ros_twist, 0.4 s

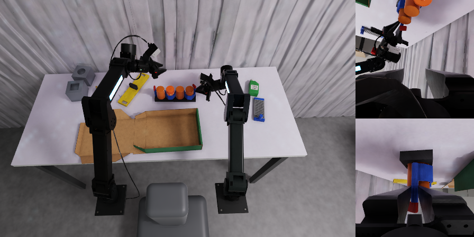R 561 -147 72, 17 83 -53, -98 19 -2, 11. L 553 34 261, 36 -80 -48, 87 47 -12, 39. Camera -159 -43 1004, 50 1 -87, -1 -100 -2

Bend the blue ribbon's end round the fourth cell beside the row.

right_twist: {linear: {x: 0.000, y: 0.001, z: 0.001}, angular: {x: 0.00, y: 0.00, z: 0.00}}
right_gripper: {position: 0.000}
left_twist: {linear: {x: 0.015, y: -0.135, z: -0.024}, angular: {x: -0.09, y: 0.17, z: 0.18}}
left_gripper: {position: 0.013}
